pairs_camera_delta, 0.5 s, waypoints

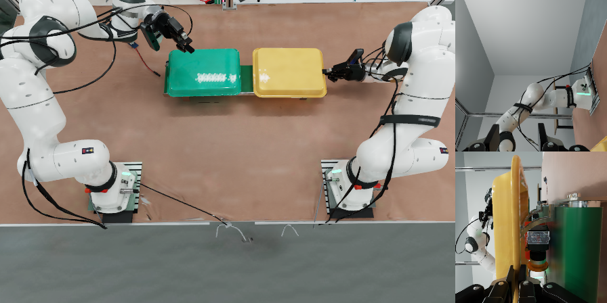R 450 -370 1090, -100 -2 -1, -1 27 96, 8. L -141 -397 876, 69 66 -29, 7 33 94, 44. Camera 1068, -1 -27 -96

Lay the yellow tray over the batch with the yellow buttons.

R: position x=+0 y=+0 z=+0 grip=+18 | L: position x=+0 y=+0 z=+0 rotation rx=+0.0 ry=+0.1 rz=-0.1 grip=+1
